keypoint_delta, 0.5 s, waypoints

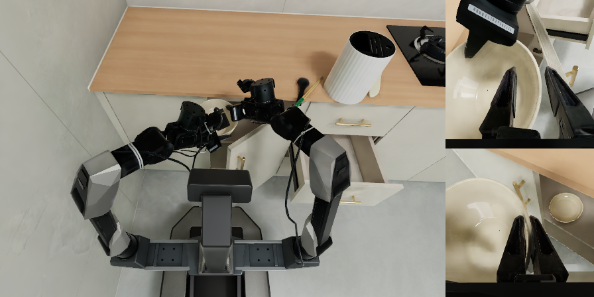R 40 601 554, -61 51 61, 78 24 58, 9. L 26 596 448, 71 49 51, 39 33 -86, 33. Camera 836, 2 84 54, 100 -3 0

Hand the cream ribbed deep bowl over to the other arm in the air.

R500500500508503505494499495 L494461492506495496497501503
